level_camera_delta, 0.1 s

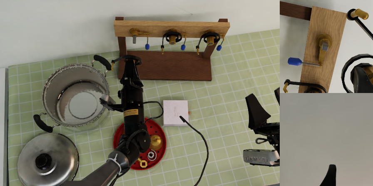R 260 539 183, -48 -30 83, 33 -93 -15, 74. L -27 718 340, -6 -5 100, -19 -98 -6, 20. Camera 987, 0 94 34, 100 0 0

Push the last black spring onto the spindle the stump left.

R500500500500500500501 L501517513494497475480
